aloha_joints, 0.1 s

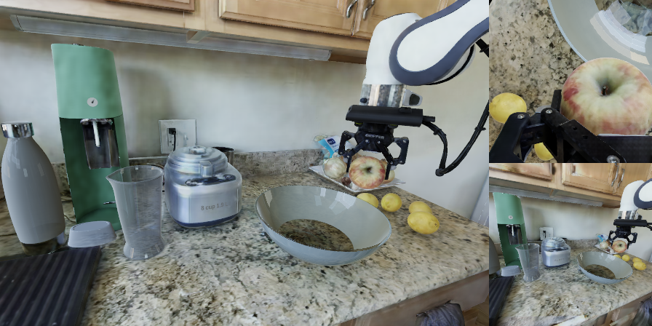R joints 20 1 -4 -131 -2 132 70, 497 137 166, 0 -4 -100, 79 61 -2, 83. Camera 97 650 370, 87 -38 -32, -39 -92 5
[0.344, 0.011, -0.062, -2.285, -0.043, 2.306, 1.217, 0.94]

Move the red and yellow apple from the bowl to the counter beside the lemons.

[0.301, -0.044, -0.104, -2.368, -0.004, 2.348, 1.087, 0.49]
